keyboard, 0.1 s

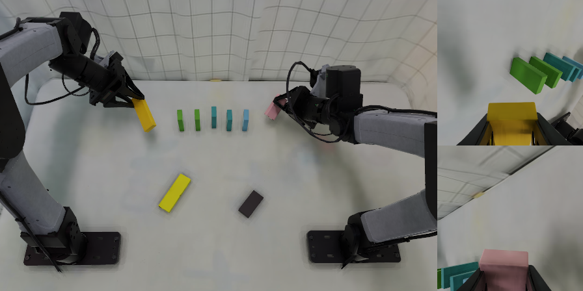R 174 661 438, -55 61 57, 70 71 -9, 30. L -192 627 423, 64 77 -2, 74 -60 30, 30. Camera 738, 2 90 43, 100 -2 0

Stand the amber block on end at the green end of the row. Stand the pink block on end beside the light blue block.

R> r1 s2 i3 q3 x30 L> d1 r1 s1 i3 e3 l1 x30
